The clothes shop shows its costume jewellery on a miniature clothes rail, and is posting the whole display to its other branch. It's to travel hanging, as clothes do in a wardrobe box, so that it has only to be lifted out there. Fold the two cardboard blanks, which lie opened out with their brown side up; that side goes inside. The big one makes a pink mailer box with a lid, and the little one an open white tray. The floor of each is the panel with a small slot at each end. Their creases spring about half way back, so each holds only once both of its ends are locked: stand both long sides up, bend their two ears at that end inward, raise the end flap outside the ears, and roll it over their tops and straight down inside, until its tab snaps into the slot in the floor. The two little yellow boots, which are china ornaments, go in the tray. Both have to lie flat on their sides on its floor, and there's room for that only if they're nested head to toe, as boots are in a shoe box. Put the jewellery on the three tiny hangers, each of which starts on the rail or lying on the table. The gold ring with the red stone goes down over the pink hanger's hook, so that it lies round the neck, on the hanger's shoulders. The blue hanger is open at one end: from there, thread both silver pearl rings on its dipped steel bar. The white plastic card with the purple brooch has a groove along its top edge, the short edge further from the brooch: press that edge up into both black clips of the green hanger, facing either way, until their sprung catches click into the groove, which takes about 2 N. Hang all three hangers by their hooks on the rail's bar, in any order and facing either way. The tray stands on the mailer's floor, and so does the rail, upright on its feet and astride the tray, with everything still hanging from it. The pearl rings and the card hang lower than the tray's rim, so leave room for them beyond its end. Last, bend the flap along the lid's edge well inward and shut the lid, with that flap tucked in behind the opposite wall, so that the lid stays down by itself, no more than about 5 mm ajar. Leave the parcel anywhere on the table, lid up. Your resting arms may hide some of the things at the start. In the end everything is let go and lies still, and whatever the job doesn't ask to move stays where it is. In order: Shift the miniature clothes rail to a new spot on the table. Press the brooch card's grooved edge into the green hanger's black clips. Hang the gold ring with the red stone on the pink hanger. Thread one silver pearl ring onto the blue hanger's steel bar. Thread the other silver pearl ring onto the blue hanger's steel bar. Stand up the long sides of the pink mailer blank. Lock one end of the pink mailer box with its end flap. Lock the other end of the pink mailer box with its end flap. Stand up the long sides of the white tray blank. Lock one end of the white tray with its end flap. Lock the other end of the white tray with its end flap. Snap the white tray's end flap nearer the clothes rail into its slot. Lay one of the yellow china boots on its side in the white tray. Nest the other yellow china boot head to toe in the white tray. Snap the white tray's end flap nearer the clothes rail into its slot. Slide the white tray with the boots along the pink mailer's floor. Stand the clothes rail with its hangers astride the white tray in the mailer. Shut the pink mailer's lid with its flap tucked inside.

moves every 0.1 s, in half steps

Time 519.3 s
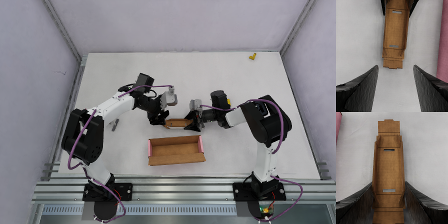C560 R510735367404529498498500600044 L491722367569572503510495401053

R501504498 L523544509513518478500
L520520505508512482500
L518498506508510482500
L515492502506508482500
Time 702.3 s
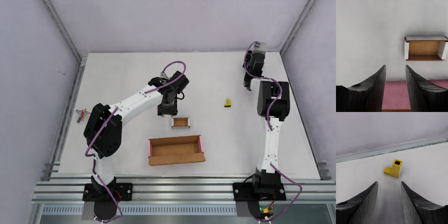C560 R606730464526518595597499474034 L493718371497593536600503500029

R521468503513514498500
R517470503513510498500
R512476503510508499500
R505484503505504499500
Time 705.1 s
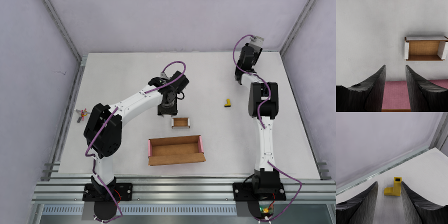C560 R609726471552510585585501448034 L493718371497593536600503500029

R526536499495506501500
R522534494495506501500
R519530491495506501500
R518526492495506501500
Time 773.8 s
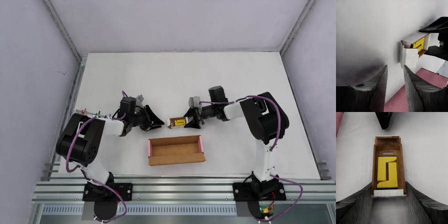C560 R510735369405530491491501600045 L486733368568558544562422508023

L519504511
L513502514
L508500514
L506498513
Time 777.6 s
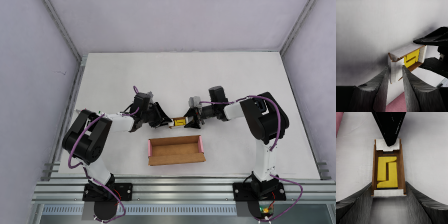C560 R510735369405530491491501600045 L494733371560566545569429511019

L501502491499504518500
L501500491501504514500
L501500491501504510500
L499500490501504505500
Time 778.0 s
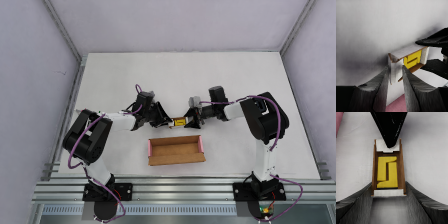C560 R510735369405530491491501600045 L495733371557569545573433512019

L499498490
L499498490
L498498492
L498498492
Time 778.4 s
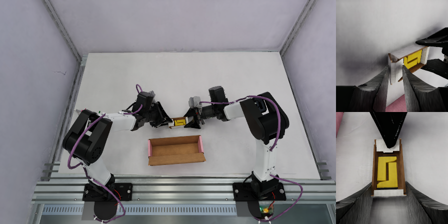C560 R510735369405530491491501600045 L495733371556570545574433511019

L498500492
L500500493
L499500495
hold
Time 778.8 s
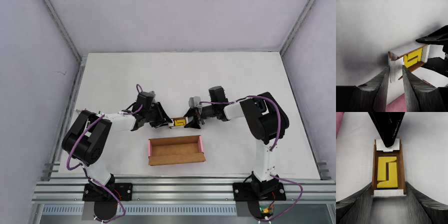C560 R510735369405530491490501600045 L495733370556570544575434510019

hold
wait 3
L501502498498500503500
L503502499498500508500
L503502499497500512500
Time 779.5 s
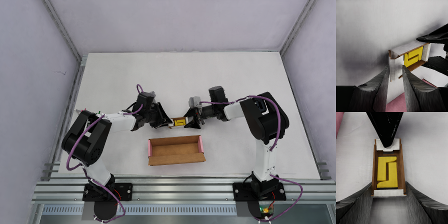C560 R510735369405530491490501600045 L495733370555571543576435510019

L502502504498498515500
L504502505498498515500
L504502505498500515500
L504502505500500516500
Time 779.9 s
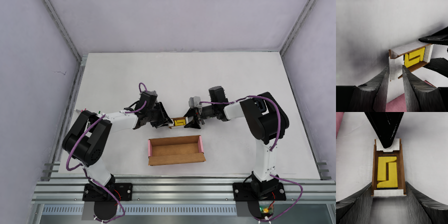C560 R510735369405530491490501600045 L495733370550575543580441511019

L504504505499500518500
L503504506499500518500
L503504506499500518500
L505506507499500518500
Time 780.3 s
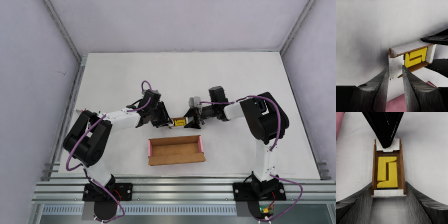C560 R510735369405530490490501600045 L495733369544579542584447511019

L505508507499498518500
L506508510498498520500
L506508510498498520500
L504508509498498515500
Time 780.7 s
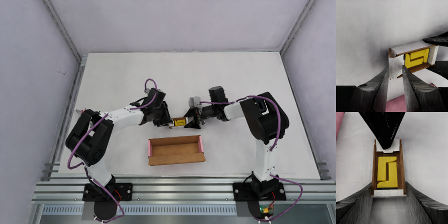C560 R510735369405530490490501600045 L495733369537583541589455511019

L502508508499498509500
L502508508
L502508508
L504508509
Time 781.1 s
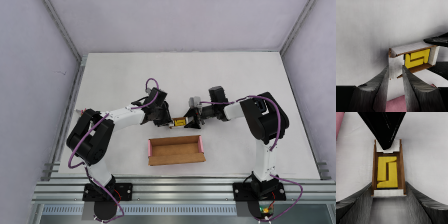C560 R510735369405530490490501600045 L496733369536584541589456511019

L502508508
L502508508
L503504506
L501504505
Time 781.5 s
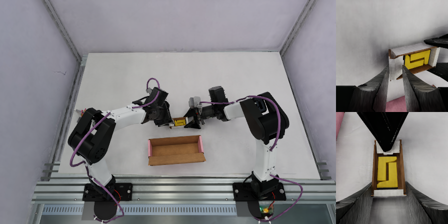C560 R510735369405530490490501600045 L496734369535585540590457511019

L501502505
L499502506
L500502504
L500500504
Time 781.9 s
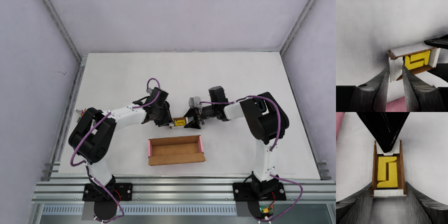C560 R510735369405530490490501600045 L496734370535585540590457511019

L500500504
L498500503
L498500503
L498500503
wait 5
L499500502500500504500
L499500502499500509500
L499500502499500513500
L496500502499498518500
L496498500496500519500
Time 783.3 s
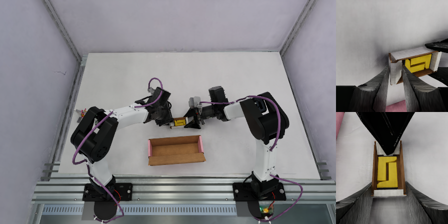C560 R510735369405530490490501600045 L497735371531586541592461511019

L493498496496500519500
L494498494495500520495
L494498494495500520495
L494498494494500522495
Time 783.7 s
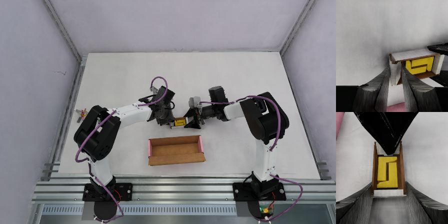C560 R510735369405530490490501600045 L496735371524588541594469512016

L494498494494502522500
L494496494494502522500
L495496493494502522500
L494496494495502516500
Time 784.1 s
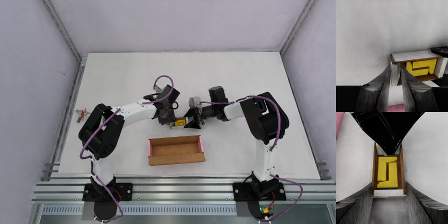C560 R510735369405530490490501600045 L497735371515590540597478512015

L495496493496502511500
L493494492496502507500
L495494493495502504500
L493494492495502504500
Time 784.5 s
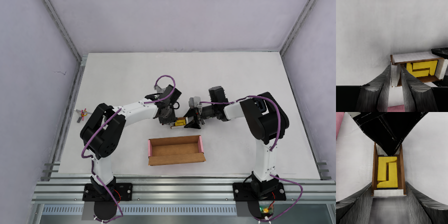C560 R510735369405530490490501600045 L497735371514591540597480512015

L493494492495502504500
L493494492
L495494493
L496498491
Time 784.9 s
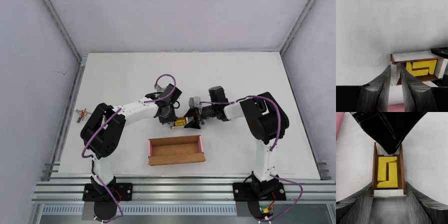C560 R510735369405530490490501600045 L496735371513591539597481512014

L496500491
L496502491
L496502491
L496502491
L495502493
L497502494
L497502494
L497502494
L497502494
L499500495
L499500495
L499500495
L499500495
L498502496
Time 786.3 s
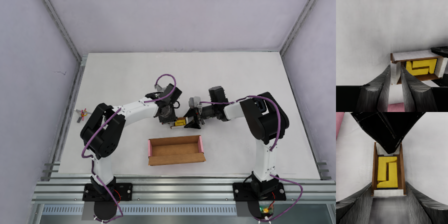C560 R510735369405530490490501600045 L496734371513591539598481512014

L499502497
hold
L499504497
L499504497
L499504497
L498504499
L498504499
L498504496497498505500
L498504496497498510500
L499506497496498514500
L498506499497498517500
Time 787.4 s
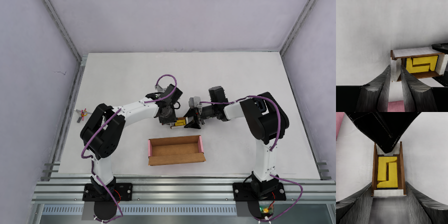C560 R510735369405530490490501600045 L496734370512592538598483511014

L498506503498498520500
L497510510500496521500
L497510510500496521495
L497510510500496521495
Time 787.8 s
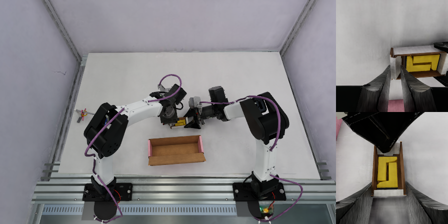C560 R510735369405530490490501600045 L496734369505593537599491510014

L497510510499494518500
L497510510499494518506
L497510510500494516500
L497510510499494518500
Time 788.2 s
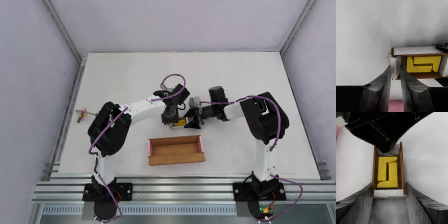C560 R510735369405530490490501600045 L496734369500593536599496510013

L497510510501494514490
L497510510500494512490
L497510510502496508489
L498510511500496507490
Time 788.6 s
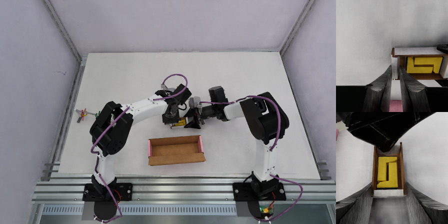C560 R510735369405530490490501600045 L496734369497593536599499511010

L498510511500496507490
L498510511501496505491
L497510510
L498508508
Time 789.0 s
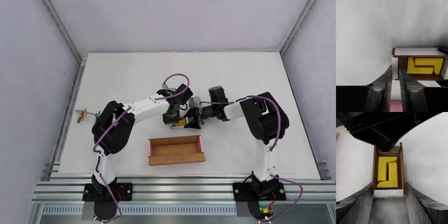C560 R510735369405530490490501600045 L496734369494593535599502511009

L499508509
L500508504
L500508504
L500508504
L500508504
L500508504
L500508504
L500508504
L500508504
L500508504
L500508504
L501506503500498500508
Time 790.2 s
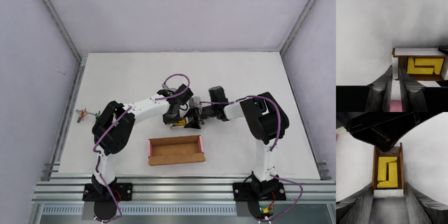C560 R510735369405530490490501600045 L496734369494593536599503511008

L501506503
L500506504500498500514
L500504504
L501502503501500498506
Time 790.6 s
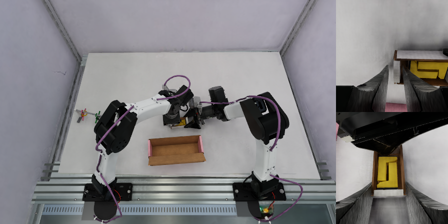C560 R510735369405530490490501600045 L496736369491593534599505511020

L504488505503500495500
L506488506503500495500
L504488505
L504488505
L505488503
L505488503
L505490503
L505490503
L503490502
L503490502
L503490502
L503490502
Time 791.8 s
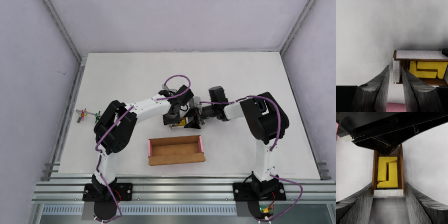C560 R510735369405530490490501600045 L496736369492593535599505511018

L503492502
L503496502
hold
hold
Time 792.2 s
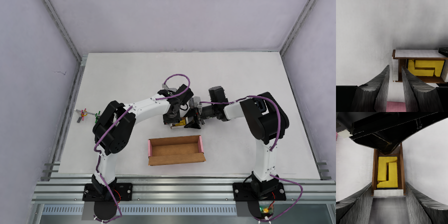C560 R510735369405530490490501600045 L496735369493593536599503511018

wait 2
L500502500500500500493
L500502500500500500493
L500502500500500500492
hold
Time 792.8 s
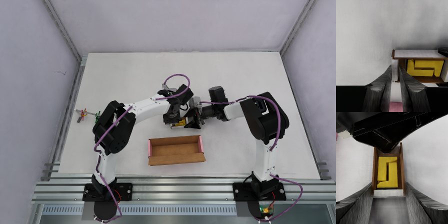C560 R510735369405530490490501600045 L496735369493593536599503511010

L499502502500500500490
L499502502500500500491
L499502502500500500492
L499502502500500500492
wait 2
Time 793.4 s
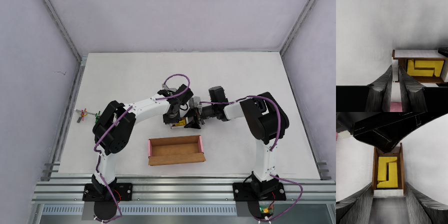C560 R510735369405530490490501600045 L496735369493593536599503511008

R500500500500500500522
R500500500500500500522
R500500500500500500518
hold
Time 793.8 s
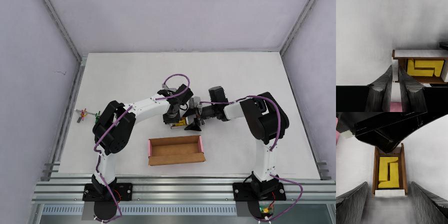C560 R510735368405529490490501599065 L496735370493593536599503511008

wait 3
R505492503
R508484502
R512476503
R517468503
R531456507
R546446508
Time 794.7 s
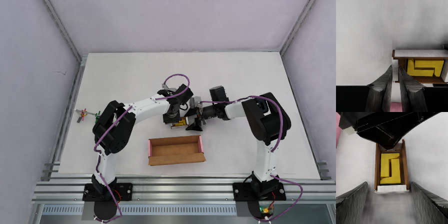C560 R512735368406532490491504600065 L496735370494593536599503511008

R557436510
R557426513507498508500
R553418512511496509500
R549412512513496510500
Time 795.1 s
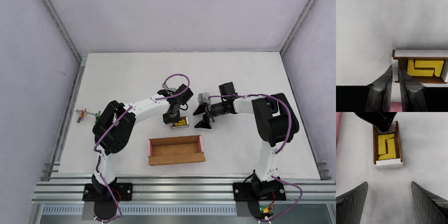C560 R523732370407537494496508600065 L496735370494593536599503511008

R549412512512504503500
R549416515510514494500
R552422519511524485500
R552428526509530480500
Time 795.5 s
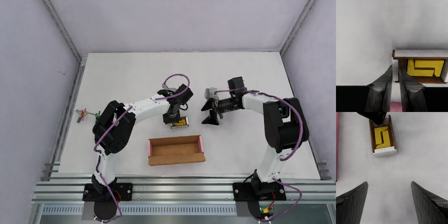C560 R531725372410544502505506600065 L496735370494593536599503511008

R552438526506532478500
R550452522502530480500
R543458518503528483500
R528460516505518491500
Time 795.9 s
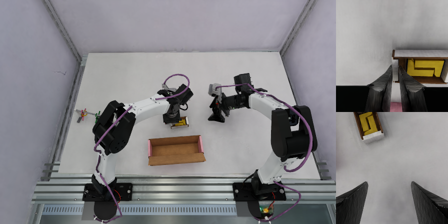C560 R539723374419557514521506598065 L496735370494593536599503511008

R520456517507514495500
R515454518508512498500
R516452521510512499500
R514446524512510500500
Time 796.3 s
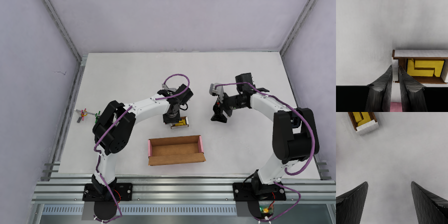C560 R542723374424563517528508596065 L496735370494593536599502511008

R513442526515510502500
R510440527515510502500
R508442526515508502500
R503444523516504505500
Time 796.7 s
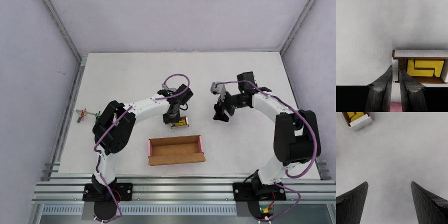C560 R545722375428567520533507594065 L496735370494593536599502511008

R499446522517502507500
R494448522517500510500
R492448521517498510500
R491448520516498512500
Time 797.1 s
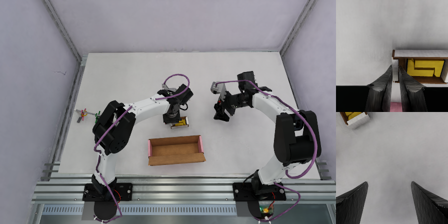C560 R546722375430568521534506594065 L496735370494593536599502511008

R491448520516498512500
R489450519516496512500
R489460515513496510500
R488478509507496508500
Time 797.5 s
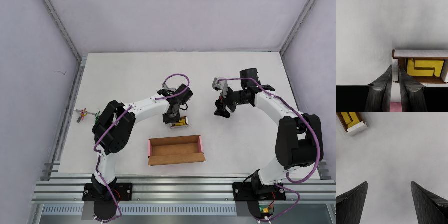C560 R546716378428564526535501594065 L496735370494593536599502511008

R491494504503496506500
R495502501
R497504501
R500506500
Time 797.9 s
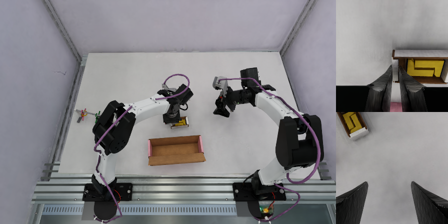C560 R545715378426562526533501594065 L496735370494593536599502511008

R501508498
R501510498
R502510497
R502510497
